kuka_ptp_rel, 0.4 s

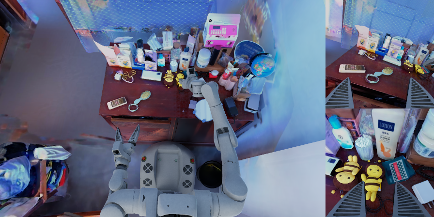R joints -20 -11 -28 -71 70 -71 -45, 740 -80 93, 58 12 -81, 17 -99 -3, 62. L joints 140 -16 -10 -168 -16 31 -11, 361 264 179, 94 0 -35, 11 -96 27, 119. Camera 77 51 1323, 34 1 -94, 4 -100 0

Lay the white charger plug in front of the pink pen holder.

R: PTP_REL {A1 8.70, A2 -23.94, A3 -22.74, A4 0.83, A5 -15.85, A6 12.24, A7 51.78}
R: GRIP(62.3)
L: GRIP(119.2)
